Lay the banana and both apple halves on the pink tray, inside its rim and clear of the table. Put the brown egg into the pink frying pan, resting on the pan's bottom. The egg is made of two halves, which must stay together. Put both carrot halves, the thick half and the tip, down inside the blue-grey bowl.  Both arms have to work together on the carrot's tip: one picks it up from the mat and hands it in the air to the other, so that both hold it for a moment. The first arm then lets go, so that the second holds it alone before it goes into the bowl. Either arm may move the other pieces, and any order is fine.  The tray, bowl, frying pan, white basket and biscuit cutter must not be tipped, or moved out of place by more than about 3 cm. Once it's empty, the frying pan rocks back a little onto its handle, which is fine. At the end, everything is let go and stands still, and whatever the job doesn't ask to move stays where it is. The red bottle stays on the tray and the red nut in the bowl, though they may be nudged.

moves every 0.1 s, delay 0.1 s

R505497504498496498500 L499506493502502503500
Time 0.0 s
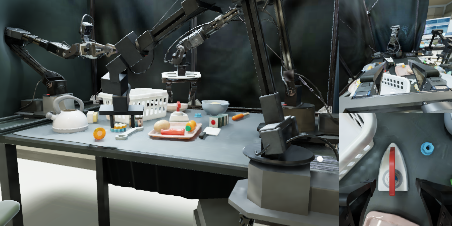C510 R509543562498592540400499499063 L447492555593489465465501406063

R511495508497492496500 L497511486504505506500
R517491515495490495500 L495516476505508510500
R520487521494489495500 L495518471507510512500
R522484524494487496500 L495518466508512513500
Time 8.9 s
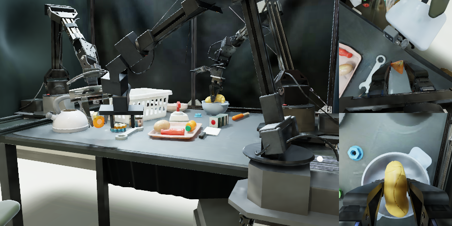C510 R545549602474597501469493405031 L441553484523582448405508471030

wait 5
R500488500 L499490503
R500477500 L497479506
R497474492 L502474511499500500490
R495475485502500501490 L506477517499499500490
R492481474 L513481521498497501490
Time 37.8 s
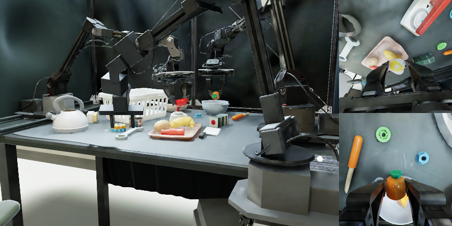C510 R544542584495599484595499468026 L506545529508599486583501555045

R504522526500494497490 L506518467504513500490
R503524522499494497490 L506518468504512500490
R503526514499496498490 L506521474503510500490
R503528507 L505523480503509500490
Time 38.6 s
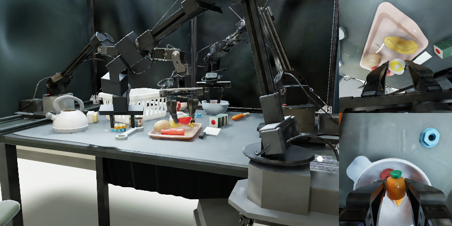C510 R544555594499599484597497475026 L509559510505599486593501537045

R504511496499499499519 L500517507503501500490
R504511496498499499519 L500513508504500500490
R504508495498499499515 L500509508504500500517
R503500498 L500507508503500500517
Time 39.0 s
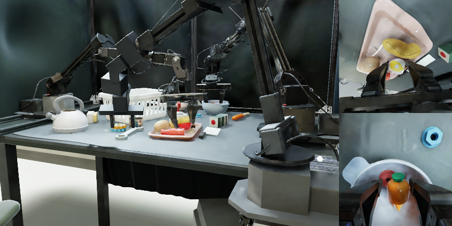C510 R544557594499599484597497474043 L509562510505599486593501537046

R503489499 L500505508503500500514
R502480499 L500502508503500500500
R501468502 L500492508504500500500
R500458504 L500482509503500499500
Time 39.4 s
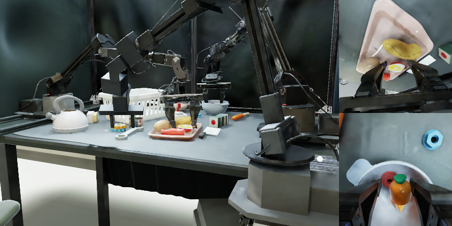C510 R545555593500598482597495475044 L509563510504599486593501537060

R499461496503502501500 L501470509503500498500
R498467488504504502500 L502458509502500497500
R497476479505506504505 L500454517503504495500
R496482473505506505505 L497456525503507492500
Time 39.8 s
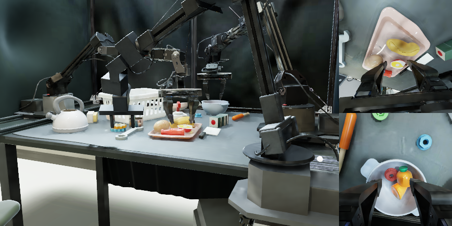C510 R545544591497599485595498470046 L507554511503599487594502535060

R493487469505506505505 L494463535504509490500
R492489467504506505500 L493469542505509490500
R492492466504506505500 L491473545506510490500
R492493466504506505500 L490475546507510490500
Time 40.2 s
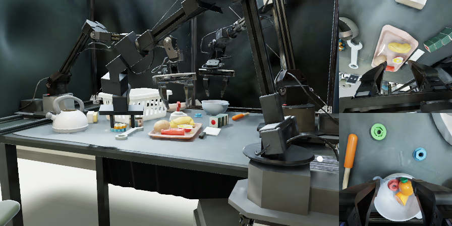C510 R543541582491599490593505462050 L504545519510599488597493524060

R491494466503506505506 L490477545507511490500
R491496466502505505506 L491478546508511491500
R490497466502505505500 L492480547508511492500
R489498466502505505500 L492481548509510492500
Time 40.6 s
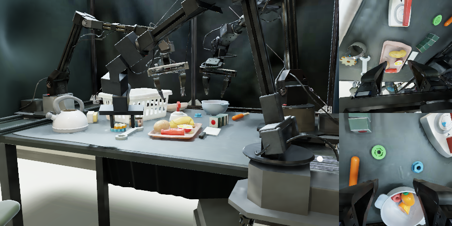C510 R541539571484599494589512455055 L500537532518598491598483509060

R485498465501505503500 L495482548510510493500
R483499465501505502500 L497483548510510494500
R481499465500504502500 L499485549511511496500
R480500465500504501500 L501485549511511497500
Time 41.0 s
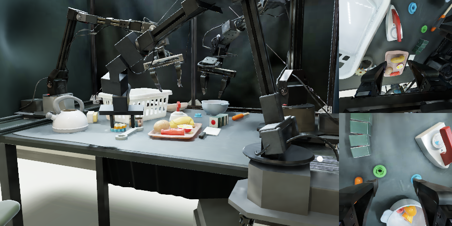C510 R536538560480598498584516449055 L498531545524597496597476494060

R479499466500505501500 L501487550512510498500
R478500466500505500500 L501490551512510498500
R478500466500504500500 L501493552513510499500
R477500466499504500500 L500495552513510499500
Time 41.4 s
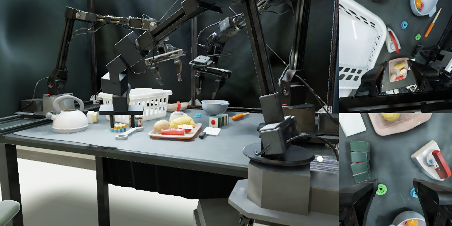C510 R529537549478598499580517442055 L499527559526596502594475478060

R477501467499504500500 L500496552512510500500
R477501467500504500500 L500498552512510500500
R478501467500504500500 L500500553513510500500
R477501466500504500500 L499502553513510501500
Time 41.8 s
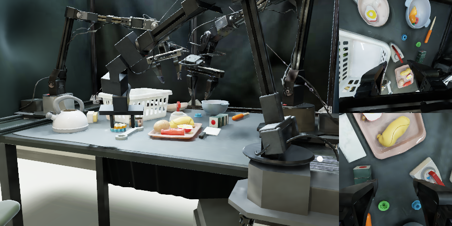C510 R520536537478597500574517435055 L499526576527596510590478462060

R477501467499505500500 L499505551512510501500
R476501467499505501500 L499507551512510501500
R476501468500505501500 L498512550512510501500
R475501469500505501500 L496516548512510502500
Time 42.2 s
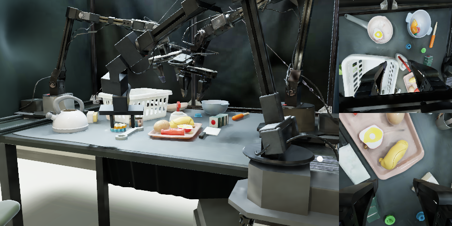C510 R513536527477597501569517430055 L500528589528595516585483450060

R475502470500505501500 L495522545511510502500
R475503471500505501500 L494525543511510502500
R476505474500504502500 L494529539510508502500
R478506477500503502500 L494529533509507503500
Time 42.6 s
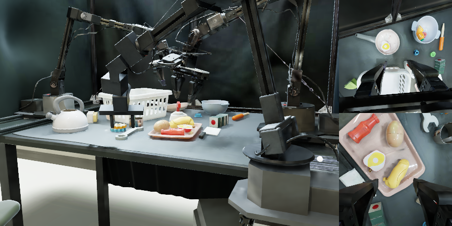C510 R505536517476597502562517424055 L499533602530593522578489439060

R483505484 L495526526508506503500
R485507488500501501500 L496524521506504503500
R487509491 L497523517505503503500
R489509492 L498521516505502503500
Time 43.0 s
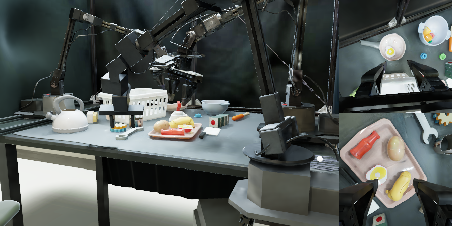C510 R500538511475597503559518422055 L498540608531592525575492435060

R491508493 L498518514504502503500
R492506494 L497516513504502502500
R492507496 L498514512504502502500
R493507497 L498514511503502502500
